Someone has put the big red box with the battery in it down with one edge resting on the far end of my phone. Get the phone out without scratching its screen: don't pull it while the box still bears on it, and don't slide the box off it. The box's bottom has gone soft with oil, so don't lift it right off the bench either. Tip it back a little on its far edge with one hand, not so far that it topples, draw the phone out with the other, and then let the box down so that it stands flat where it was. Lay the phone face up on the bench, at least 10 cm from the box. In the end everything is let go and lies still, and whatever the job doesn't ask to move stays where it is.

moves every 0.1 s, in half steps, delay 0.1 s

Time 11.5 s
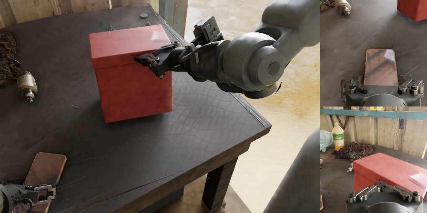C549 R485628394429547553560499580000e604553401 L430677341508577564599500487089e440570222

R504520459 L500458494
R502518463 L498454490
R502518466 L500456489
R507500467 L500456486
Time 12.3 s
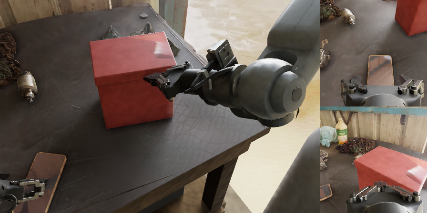C549 R491630381431547554561499579000e598556400 L429661335508577564599500488089e444564213

R504476467 L500484492
R501486479 L503492494
R500488480 L500492494
R500488480e479484496 L501492496
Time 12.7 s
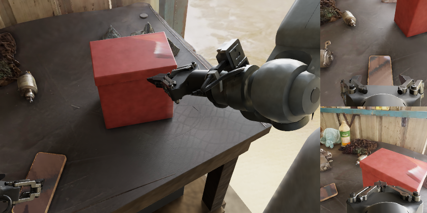C549 R493626377430547554560499580000e596553400 L429658334508577564599500487089e445563210

R500486480e479480496 L500492494
R500486483 L501494496
R500488483 L500494497
R497492486 L500496497
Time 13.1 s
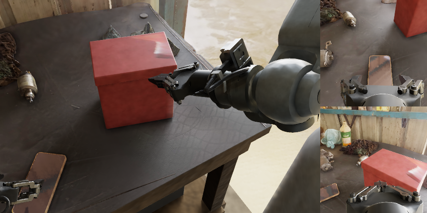C549 R494624375430547554560499580000e594550399 L429657333508577564599500487089e445562209

R494494489e486494497
R496494490e486494497
R496496490
R496496490
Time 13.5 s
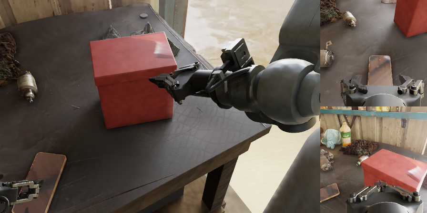C549 R494624375430547554560499580000e593549399 L429657333508577564599500487089e446562209

R496496490
R496496493
R496498496
R497498497
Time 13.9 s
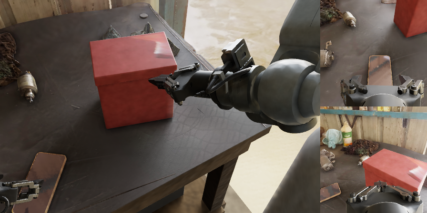C549 R494624374429547553560499580000e593549399 L429657332508577564599500487089e446562209

hold
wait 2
R500500500500502500540
R500500500500502500540
R500502500500500500540
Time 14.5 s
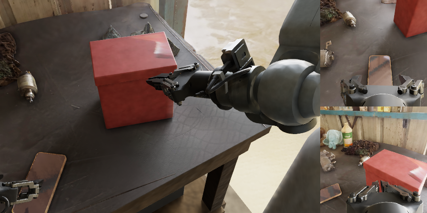C549 R493623373429547553560500580018e592549399 L429657332508577564599500487089e446562209

R501502501500500500540
R503502503500502500540
R501502501500502500536
R500500500500500500520
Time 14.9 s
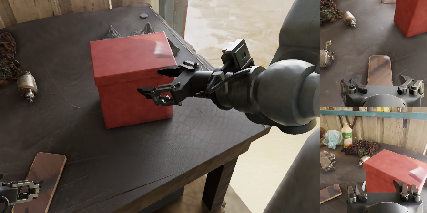C549 R494624373429547553560500580075e592549399 L429657332508577564599500487089e446562209

R500500500500500500508
hold
hold
hold
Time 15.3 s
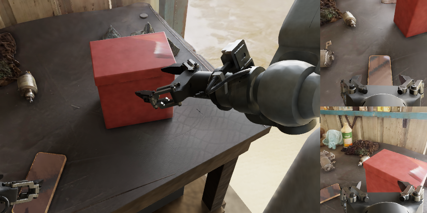C549 R494624373429547553560500580089e592549399 L429657332508577564599500487089e446562209

hold
hold
hold
hold
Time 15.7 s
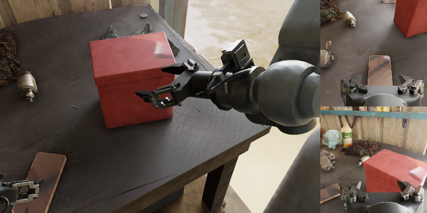C549 R494624373429547553560500580089e592549399 L429657332508577564599500487089e446562209

hold
hold
hold
hold
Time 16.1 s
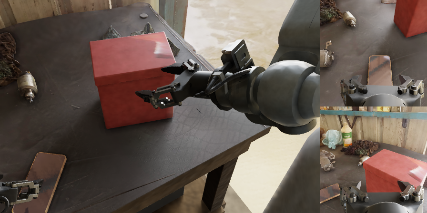C549 R494624373429547553560500580089e592549399 L429657332508577564599500487089e446562209

hold
hold
hold
hold
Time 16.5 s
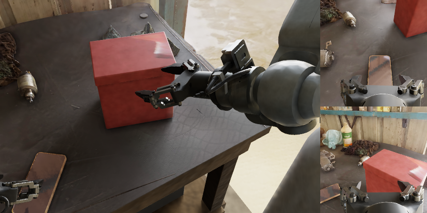C549 R494624373429547553560500580089e592549399 L429657332508577564599500487089e446562209

done
